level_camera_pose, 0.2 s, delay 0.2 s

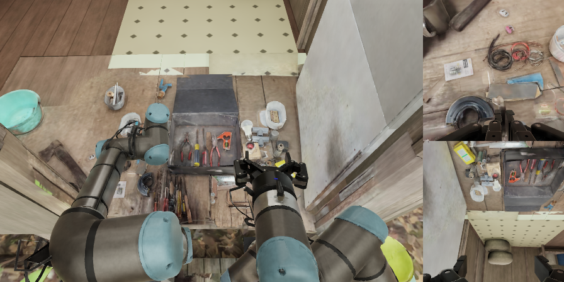R 124 520 291, 10 50 86, -100 5 8, 87. L -283 939 528, -33 94 2, 18 4 98, 9. Camera 1086, -1 84 54, 100 1 0
R531630323510550586400505508087 L429735382467594502518504598009

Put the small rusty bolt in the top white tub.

L466735399475597506549507587000
